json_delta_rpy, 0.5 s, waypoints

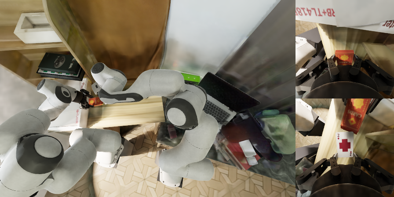R 316 290 174, 0 -2 -100, 73 69 -1, 52. L 235 428 161, 17 -39 -90, 91 41 0, 60. Camera -3 -39 1055, 37 9 -92, 25 -97 1

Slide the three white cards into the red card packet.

{"right": {"position": {"x": 3.4, "y": 1.7, "z": -9.8}, "rotation": {"roll": 1.5, "pitch": 0.3, "yaw": -1.5}, "grip": 0.37}, "left": {"position": {"x": 0.5, "y": 1.3, "z": 0.7}, "rotation": {"roll": 0.1, "pitch": 0.0, "yaw": 0.0}, "grip": 0.38}}
